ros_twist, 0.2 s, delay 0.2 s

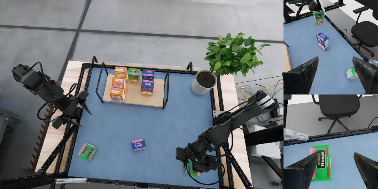R -270 -231 156, -61 11 -78, 19 98 -1, 60. L -108 282 321, -40 -68 -61, -86 51 -1, 60. Camera -269 26 1016, 39 2 -92, 7 -100 2

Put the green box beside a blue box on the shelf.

right_twist: {linear: {x: 0.000, y: 0.005, z: 0.004}, angular: {x: 0.00, y: 0.01, z: 0.00}}
right_gripper: {position: 0.061}
left_twist: {linear: {x: 0.000, y: 0.000, z: 0.000}, angular: {x: 0.00, y: 0.00, z: 0.00}}
left_gripper: {position: 0.061}
